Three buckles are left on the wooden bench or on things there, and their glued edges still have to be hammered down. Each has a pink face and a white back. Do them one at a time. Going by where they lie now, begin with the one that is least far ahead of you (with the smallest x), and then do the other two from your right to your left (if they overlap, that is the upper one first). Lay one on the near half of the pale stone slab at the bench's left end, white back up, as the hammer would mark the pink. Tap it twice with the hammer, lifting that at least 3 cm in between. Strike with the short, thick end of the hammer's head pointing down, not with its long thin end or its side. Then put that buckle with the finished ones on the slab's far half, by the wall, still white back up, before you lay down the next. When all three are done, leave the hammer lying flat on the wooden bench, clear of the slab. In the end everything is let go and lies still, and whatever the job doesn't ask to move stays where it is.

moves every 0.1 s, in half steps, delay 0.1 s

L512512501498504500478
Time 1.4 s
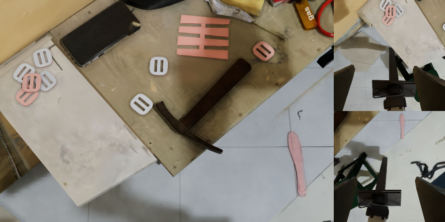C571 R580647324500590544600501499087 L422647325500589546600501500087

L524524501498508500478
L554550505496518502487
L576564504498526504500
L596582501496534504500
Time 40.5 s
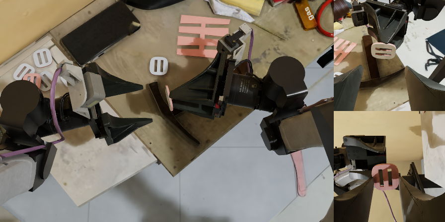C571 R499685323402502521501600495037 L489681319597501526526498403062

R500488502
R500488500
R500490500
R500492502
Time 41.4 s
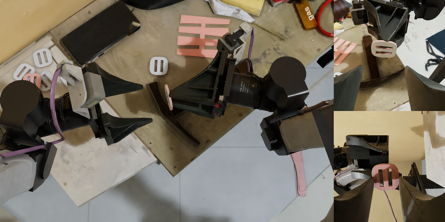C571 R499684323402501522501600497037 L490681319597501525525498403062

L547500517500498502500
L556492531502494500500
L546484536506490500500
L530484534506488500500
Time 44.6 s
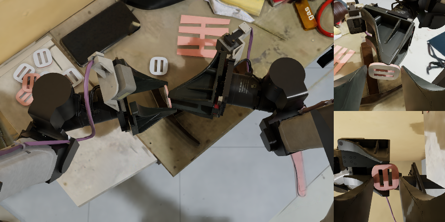C571 R498684323402501521500600498037 L500682322596501527527497404042

L500500500500500500491
L500498500500500500491
L500498502500500500491
L500498500
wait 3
R500500500500500500520
R500498500500500500520
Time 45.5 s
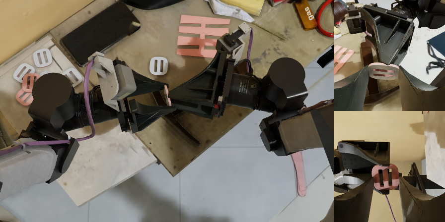C571 R498684323402501521500600497039 L500682322596501527527497404042

R500498500502500500514
hold
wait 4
R512500505504500498500 L490498503498498502490
R523500511 L482500503496496502490
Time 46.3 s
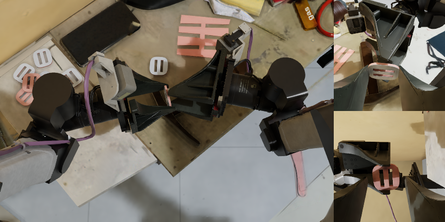C571 R498684323402501521500600497055 L500682322596502527527496404042

R528506529519502487505 L469508516480484509490
R522508541533502476505 L459518528463474518490
R507496550560498467500 L454516533457464526490
R493476556586494461500 L452498543464458530490
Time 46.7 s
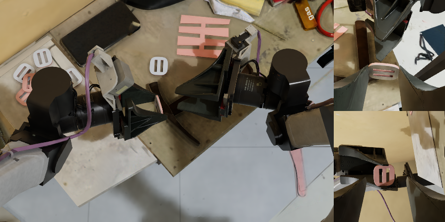C571 R502691327404515523513599493060 L494690320592522531536473411042

R491470549600486453500 L442492529466456536490
R496474544603480444500 L433494516466456540490
R504468528609468440500 L422506502463458550490
R511462517613458440500 L416516497461458558490
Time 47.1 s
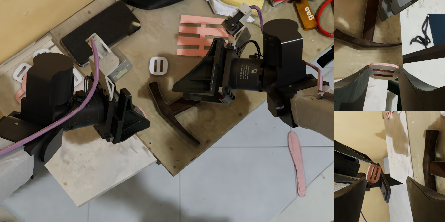C571 R503692330409536520540589523060 L484693315576555534560459432042

R517468515613444442500 L416544509460462568490
R519476519609434442500 L421568518458468574490
R512498535603422444500 L419584518454474583490
R507514548597414447500 L412588507453480589490
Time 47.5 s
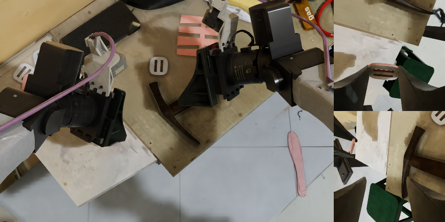C571 R506692327417555511550562561060 L473702311549585522581466452042

R503532554585404451500 L418574506464486582490
R505544546575400452500 L426564510474492574490
R502536544568396462500 L449554513487494553490
R500526538560394469500 L467548518498496534490
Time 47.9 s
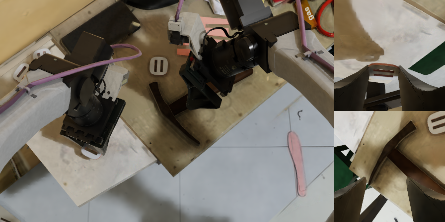C571 R508699329436577493518524595060 L460716307508600496592492462041

R498520534551392475500 L483530519503496518490
R496518528545388480500 L489520515503496512490
R493512526535406488500 L492516506500498508490
R491508525530424494500 L494514506500498508490
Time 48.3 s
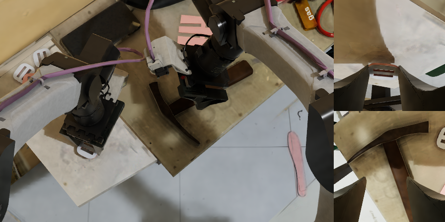C571 R510704330456586477469510595060 L459719309502600498592497462041

R491500523522452501500 L494512504500498506490
R489494517514472503500 L494512502500498506490
R489492511508484504500 L494510502500498506490
R488492509504492502500 L494510500498498506490
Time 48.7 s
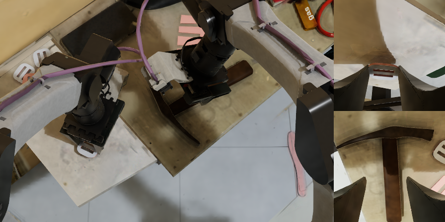C571 R510705332460589476452503588060 L459719310502600499592498462041

R488494507502494502500 L494510498498498506490
R488494507 L498508500
R490496503 L500502500
R494496500
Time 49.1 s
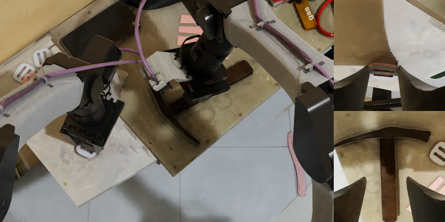C571 R509704333461589476450502587060 L458720310499600498593500463041

R496498500
hold
hold
hold
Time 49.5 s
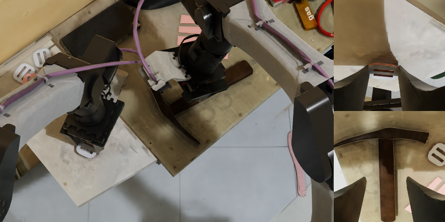C571 R508704333461589476450501587060 L458720310499600498593500463041

hold
hold
R504518500 L500500500500500500518
R506536502 L500500500500500500518
R512554497498498500500 L500500500500500500513
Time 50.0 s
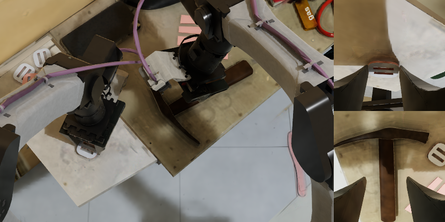C571 R508704334460589477450500586060 L458720310499600498593500463058

R516570491496498498500
R517568489494498496500 L500486500
R515560489494500496500 L500470500
R513546489 L498460506
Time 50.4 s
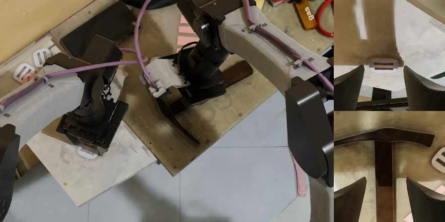C571 R508713334461589476448500585060 L457720308498600496593500463058

R513538489 L501450522510498495500
R513532489 L483438555524486491500
R514530491 L460430576532476490500
R513526489 L431432598540464490500
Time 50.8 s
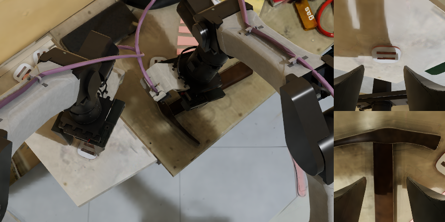C571 R508716334461589476448500585060 L456715310499600498594500466058

R513522489 L416440607543462490500
R513518489 L427450592540468492500
R514518491 L442456575532476494500
R514518491 L471464548522490497500
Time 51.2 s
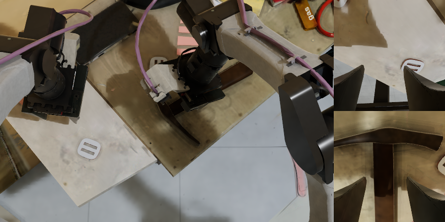C571 R508717334461589475448501585060 L443709324502599517599500489058

R512514493 L486468535516496499500
R508508498 L495472524514500499500
R504504500 L495472524514500499500
L495472524512500499500
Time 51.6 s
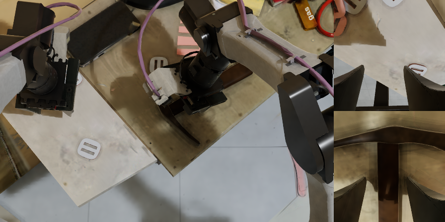C571 R510719333461589474448502586060 L442709326502598518600500491058

L495472522512500499500
L495476518510500499500
L495484510506502500500
L496494506
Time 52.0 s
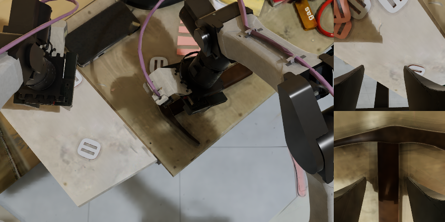C571 R510719333461589474448502586060 L441705328502597523600500492058

hold
hold
hold
R500500500500500500460
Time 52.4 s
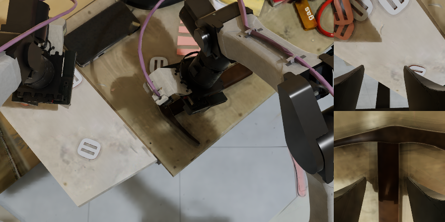C571 R510719333461589474448502586060 L441705329502597524600500491058

R500500500500500500460
R500500500500500500460
R502500498498500500472
R502500498500500500473
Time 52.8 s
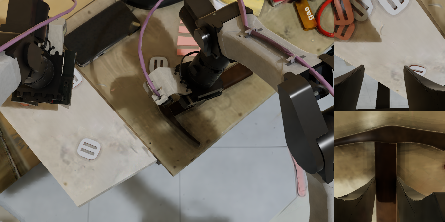C571 R509719333461589475448502586028 L441705329502597524600500491058

R502500500500500500473
R502486498
R502474498
R498446498500504502490
R494420498500510502490
R476406495503532512490
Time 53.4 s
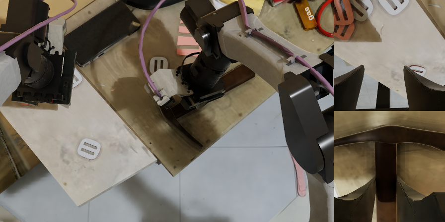C571 R511718329464588469449509585028 L441705329502597524600500491058

R458396496507554520490
R446390473500572528490
R443392445484584535490
R440404421468584540490
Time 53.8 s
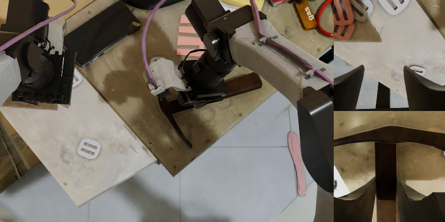C571 R508710328450585485476503597028 L441705329502597524600500491058

R439408409458582544490
R437406401447580549490
R432402398439576555490
R409414417429566558490
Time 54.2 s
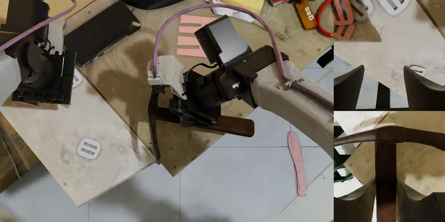C571 R501704316430572498515518597028 L441705329502597524600500491058

R392428434421556558490
R375446451413544555490
R373458451405534551490
R382470438394522546490
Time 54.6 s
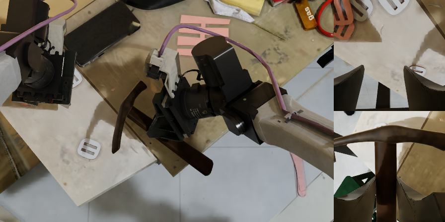C571 R483699313411546502528551581028 L441705329502597524600500491058

R398470425390512542490
R417460412390502538490
R431452408390494534490
R453454418405488523490
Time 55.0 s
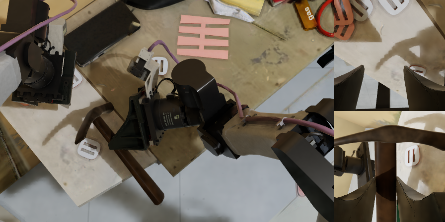C571 R468699304403522492515586549028 L441705329502597524600500491058

R470458434423486514490
R484460459448490507490
R489458477470494506490
R489460487486494507490
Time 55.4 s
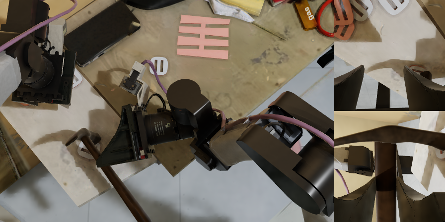C571 R465699296403515484512597521028 L441705329502597524600500491058

R489462491494494508490
R489462491499494510490
R488462493501496510490
R490468493500496508490
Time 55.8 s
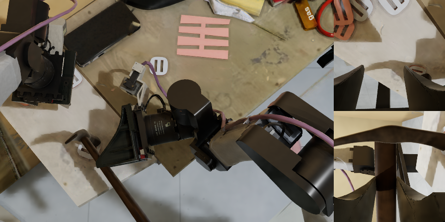C571 R465698296402514483511598518028 L441705329502597524600500491058

R492474496502498506490
R492476502504498506490
R494478506506500506490
R494478506506500506490
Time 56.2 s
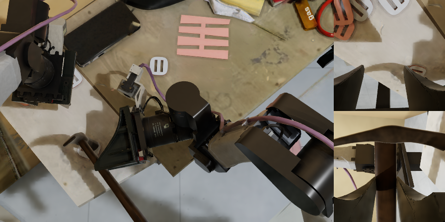C571 R465697294403513481510598516028 L441705329502597524600500491058

R494480506506500506490
R494480506506500504490
R496484504
R498492502
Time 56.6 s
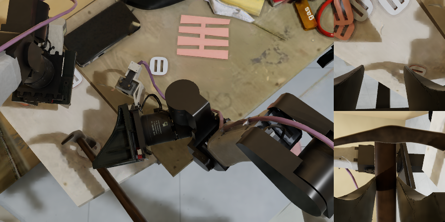C571 R464695295403511481508598517028 L441705329502597524600500491058

hold
R502508500
R502506500
R502506500
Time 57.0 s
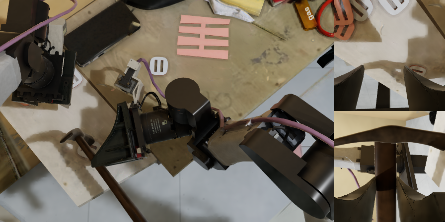C571 R464694295402511481508598518028 L441705329502597524600500491058

R500504500
hold
hold
R496488498
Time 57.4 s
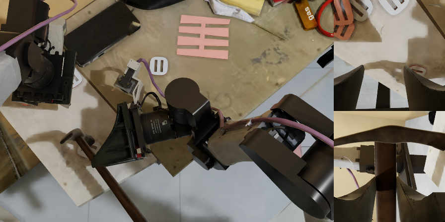C571 R464694295403511481508598519028 L441705329502597524600500491058

R494474496
R488458495
R484444497504502506490
R486496501504502506490
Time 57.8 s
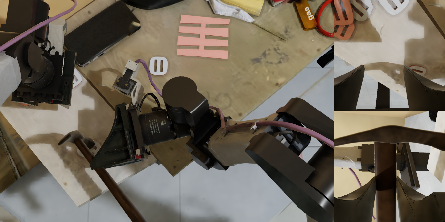C571 R463692294403513480510598517028 L441705329502597524600500491058

R490554505
R494610506496504498490
R500656504487504489490
R504624500485504487490
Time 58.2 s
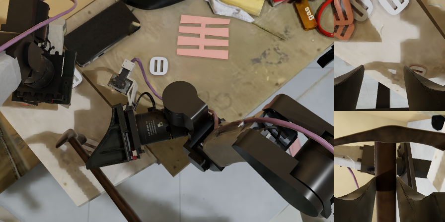C571 R461695294402507480502597524028 L441705329502597524600500491058

R504572498487504489490
R502486500494506494490
R502442502492506494490
R502406502494506494490
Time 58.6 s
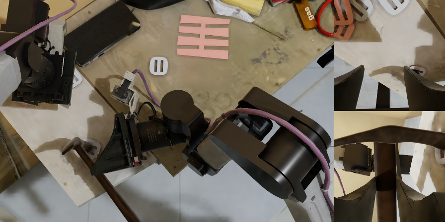C571 R462702294403512479508598518028 L441705329502597524600500491058

R502380502
R500412502502504504490
R498454504502504506490
R496534506
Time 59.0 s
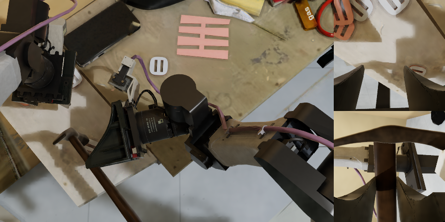C571 R462687294403511480507598520028 L441705329502597524600500491058

R498588504496504498490
R500636502490504493490
R506670498483504483490
R510630493483504483490
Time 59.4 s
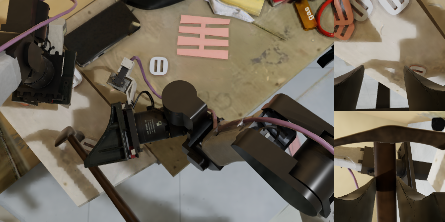C571 R461698295402507480502597524028 L441705329502597524600500491058

R510578493485504487490
R508492496492504494490
R508446496492504492490
R512434495494504494490
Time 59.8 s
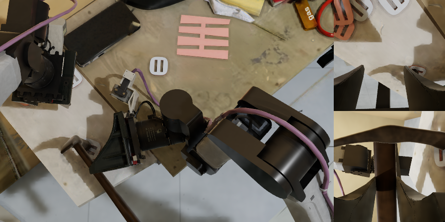C571 R461703294403512480509598518028 L441705329502597524600500491058

R514436497502504500490
R548462491509504487490 L509500485504504500505
R583482487515504473490 L519500473506508498505
R631482483536502464490 L540500434512522497500
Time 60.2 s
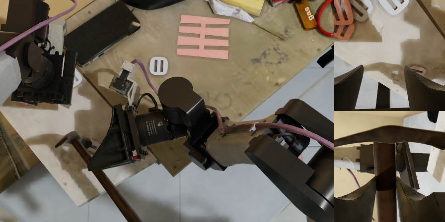C571 R465693293404518479514597518028 L441705328502597524600500491061

R662474489556498463490 L559500403516532495500
R668480489568494464490 L568500388518538495500
R656490492572488466490 L564502394518538495500
R614504500561486473490 L549506415514530497500
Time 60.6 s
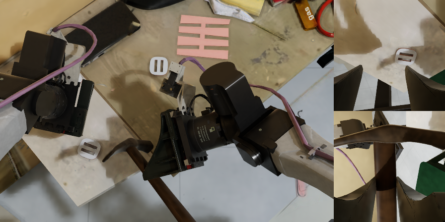C571 R492687288413547485541586529028 L450704315509594532597500475063

R579504514551486481490 L534510434510522497500
R537500522538488492490 L518512461504510500500
R515500517522492499490 L505514478
R503500510510494501490 L497514486
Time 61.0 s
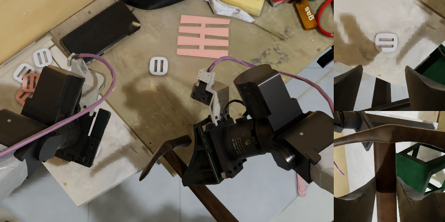C571 R505688288420559494549571551028 L456703306516592536593499463063

R500498506 L495514488
R500498504 L495514488
R498496504 L495514486
R498496502 L497510490
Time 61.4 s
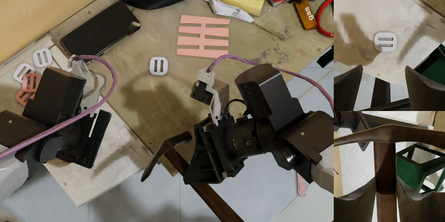C571 R506688288420560495548569553028 L456705305515592535593499463063

L498504496
hold
R498502496
R498504498
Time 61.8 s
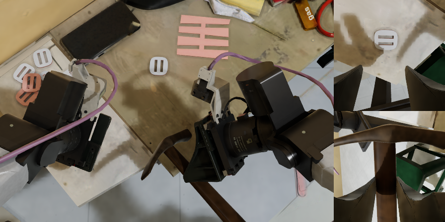C571 R505687289419559494547570553028 L456705304514592536593500463063

hold
hold
hold
hold
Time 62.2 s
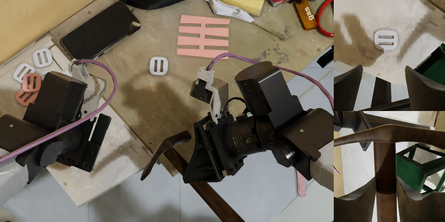C571 R505687288419559493547571553028 L456705304514592536593500463063

L502518506
L505538510
L505556510
L504564508494500502500
L504558508494500502500
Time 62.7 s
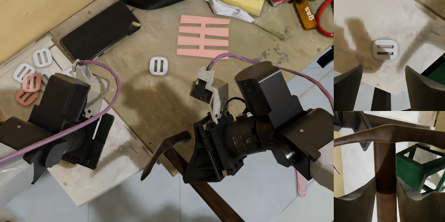C571 R505687288419559493547571553028 L457711307515591538593500463063

L502550506494500502500
L502538502494500502500
L500530500
L500522500
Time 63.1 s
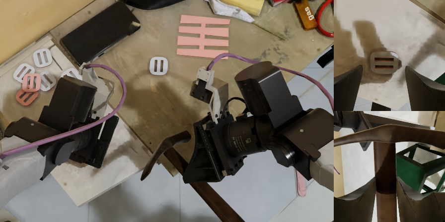C571 R505687288419559493547571553028 L458718309515591538593500463063

L500520500
L500514498
L500510496
L500508496
